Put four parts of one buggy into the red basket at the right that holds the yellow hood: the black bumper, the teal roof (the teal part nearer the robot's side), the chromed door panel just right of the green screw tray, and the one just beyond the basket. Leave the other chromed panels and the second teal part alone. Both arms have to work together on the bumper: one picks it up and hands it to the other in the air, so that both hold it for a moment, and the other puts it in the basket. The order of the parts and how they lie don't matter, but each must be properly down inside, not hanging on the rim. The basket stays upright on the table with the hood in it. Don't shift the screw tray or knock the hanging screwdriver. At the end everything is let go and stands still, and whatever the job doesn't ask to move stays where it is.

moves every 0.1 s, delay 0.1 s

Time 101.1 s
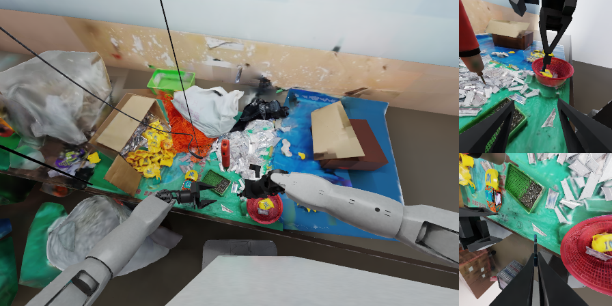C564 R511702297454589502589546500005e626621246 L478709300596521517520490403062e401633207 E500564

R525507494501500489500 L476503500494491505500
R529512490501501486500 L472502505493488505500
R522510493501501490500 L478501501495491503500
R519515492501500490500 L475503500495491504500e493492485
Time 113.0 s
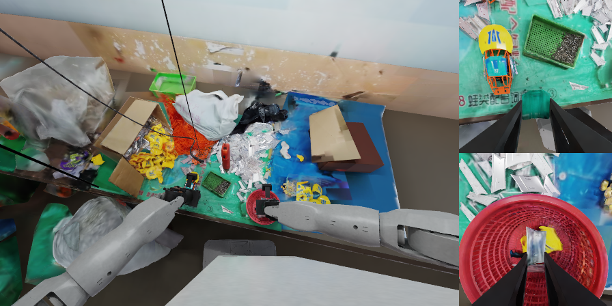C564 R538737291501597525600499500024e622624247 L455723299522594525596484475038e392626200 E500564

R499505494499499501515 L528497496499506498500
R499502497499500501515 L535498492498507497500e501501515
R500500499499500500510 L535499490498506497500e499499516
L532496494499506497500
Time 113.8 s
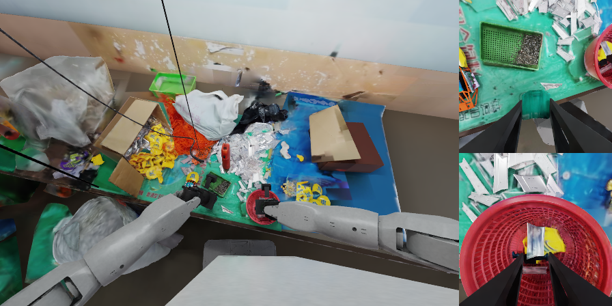C564 R537738291499597524600501500037e621625245 L475721296530593519589480460038e394628209 E500564

R501492498 L532498492498506497500
R503483500 L529495499499506497500
R508476501 L534496498499507497500
R508477501501500500500 L531498495499506498500e507502520
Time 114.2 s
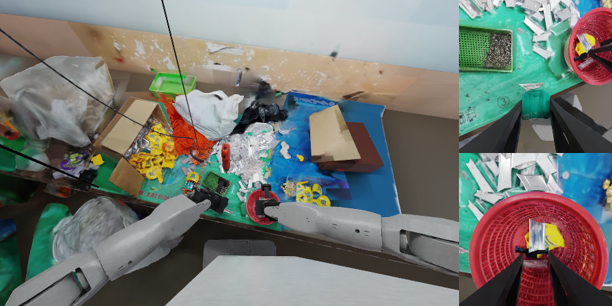C564 R536735290499597524600500500037e622625243 L488721291535593512584474453038e396630214 E500564

R516477501502499500500 L536498491499506497500e508502521
R523474499502498500500 L536498493499506498500
R525478499 L528497502500504499500
R531484499501499499500 L532496502
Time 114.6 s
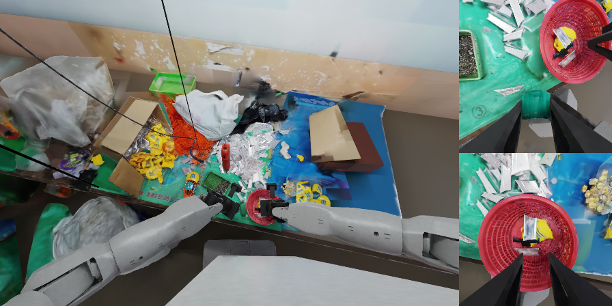C564 R542725288498597525600502502037e631619241 L502722285539592505578471445038e400632221 E500564

R534486497501498500500 L534499498500502500500e517505520
R533486496502497500500 L535500495499502500500e516504523
R539489497502498499500 L536499499499502501500
R539492495501497500500 L535496510
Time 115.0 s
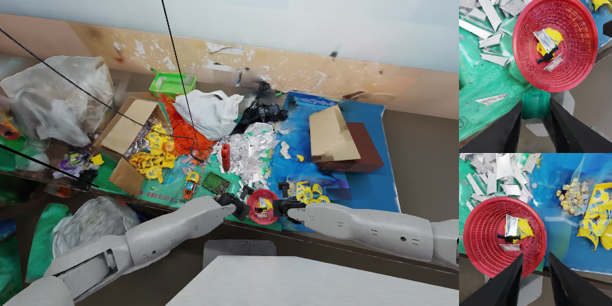C564 R552720288498596527600501504037e639612239 L512723282537593502576470442038e406634226 E500564

R538492494501497500500 L536497506501500501500
R540492495502498499500e523478481 L535501498500501501500e524505519
R539492495502498499500e521478480 L533504498500500502500e522503523
R537494489500498500500 L530503503500500502500
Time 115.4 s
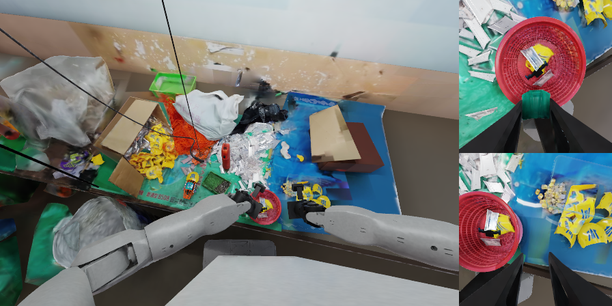C564 R566717287497596529600501509037e649603233 L524723285535594504578474443038e416638230 E500564

R538494490500498500500 L527508511502499502500
R539493492501498499500 L531515502501500501500e529504518
R528494495 L523511500e519499520
R519496495501499500500 L517513501500501501500
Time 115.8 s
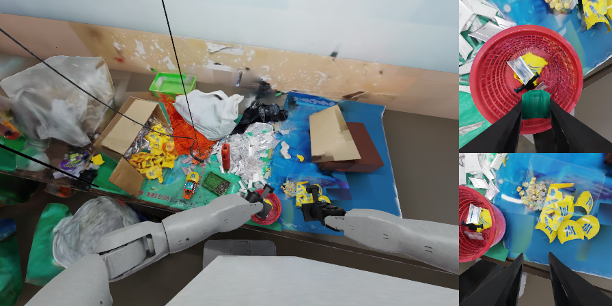C564 R580715285496595531599501512037e656595227 L533728285531595504578477443038e425640237 E500564

R513497496 L512520507501499502500
R506497496 L508523505
R502498499 L510516500e513498512
L507510497e506496513
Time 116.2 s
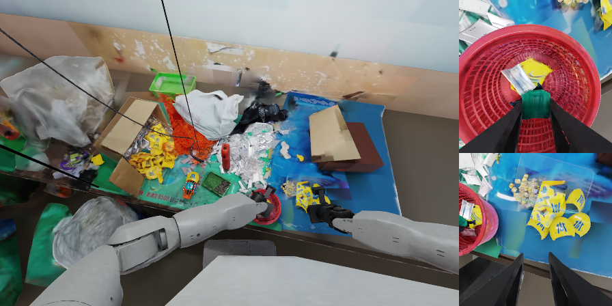C564 R586714283496595531599500513037e659591225 L537737286528596505580480443038e432640241 E500564

L504505501
L502500506501500500514
L502499503500500500513
L504498500500500499508
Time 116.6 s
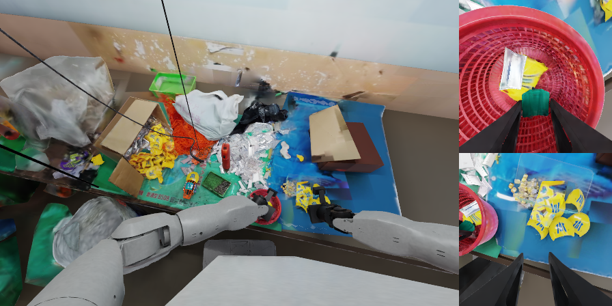C564 R586714283496595531599500513037e659591225 L538739284529596503579478442045e433640244 E500564

L504498499
L503499499
L503499499
L502499499
L502499499
L501494499
L500489499
L496478499
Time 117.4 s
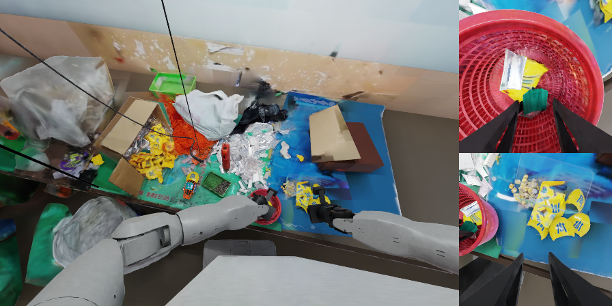C564 R586714283495595531599501513037e659591225 L539739285529596503578478442049e432639244 E500564

L490471499e478490507
L481470499e470486509
L474471503
L476479502
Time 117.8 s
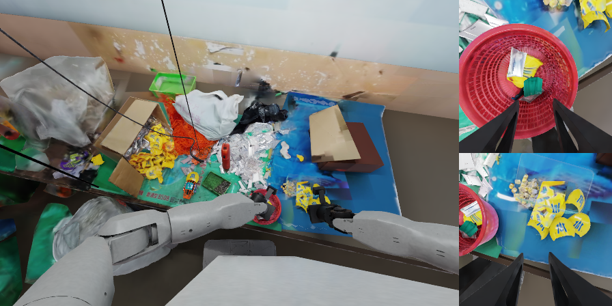C564 R586714283495595531599501513037e659591225 L535728284530595503578477442049e425636246 E500564

L473484498
L470485495e468482505
L469486495e468480507
L464487500
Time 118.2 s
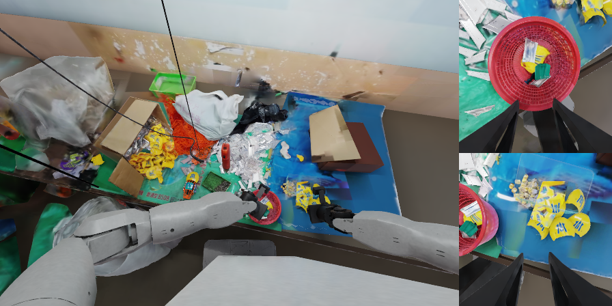C564 R586714283495595531599501513037e659591225 L525721282530595502578477442049e413632246 E500564

L466487500
L468490496
L480494496
L484495496e485486506
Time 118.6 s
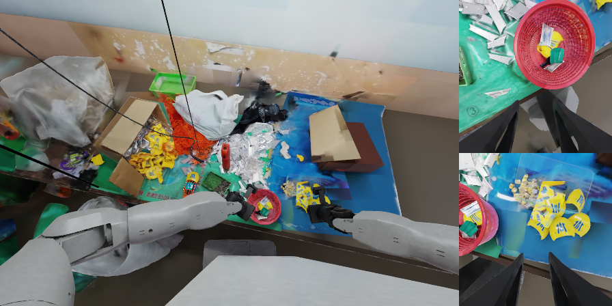C564 R586714283495595531599501513037e659591225 L511717282528596503579479442049e402625246 E500564

L487494496e486485508
L487491499
L486493503
L490496499
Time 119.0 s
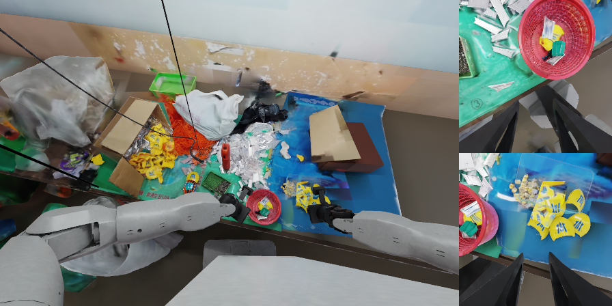C564 R586714283495595531599501513037e659591225 L507715280529596503578478441049e396621247 E500564

L492497498
L494497498
L494497497e494492503
L493497497e494492503
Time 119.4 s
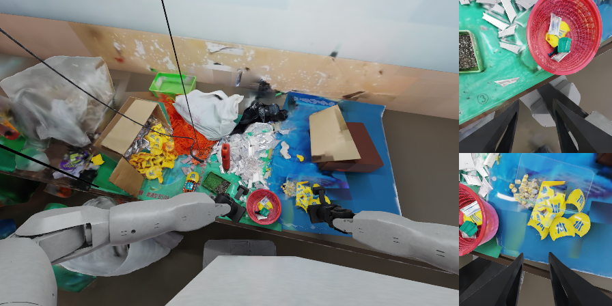C564 R586714283495595531599501513037e659591225 L503714280528596504579479442049e393619246 E500564

L494496500
L497498500
hold
L502499499
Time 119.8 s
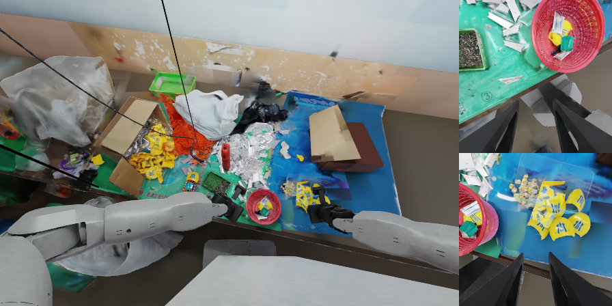C564 R586714283495595531599501513037e659591225 L501713280528596504579479442049e391617247 E500564

L502499499
L501499499
hold
hold
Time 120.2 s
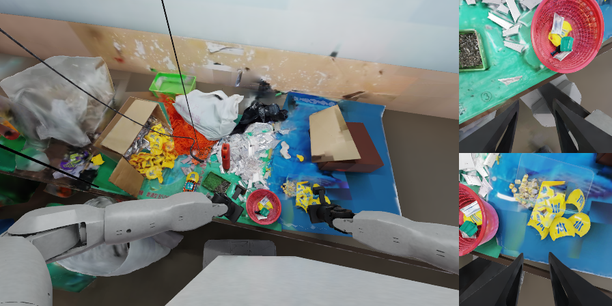C564 R586714283495595531599501513037e659591225 L501713280528596504579479442049e391617247 E500564

hold
hold
hold
hold
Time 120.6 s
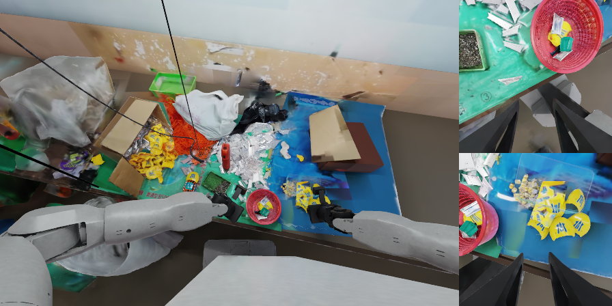C564 R586714283495595531599501513037e659591225 L501713280529596504579479442049e391617247 E500564

hold
hold
hold
hold
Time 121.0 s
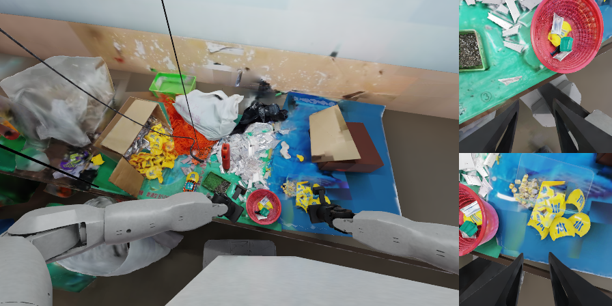C564 R586714283495595531599501513037e659591225 L501713280529596504579479442049e391617247 E500564

hold
hold
hold
hold
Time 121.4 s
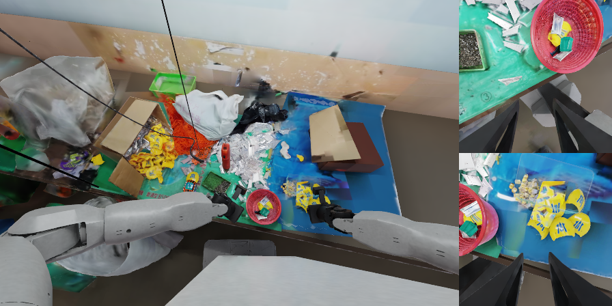C564 R586714283495595531599501513037e659591225 L501713280529596504579479442049e391617247 E500564

done
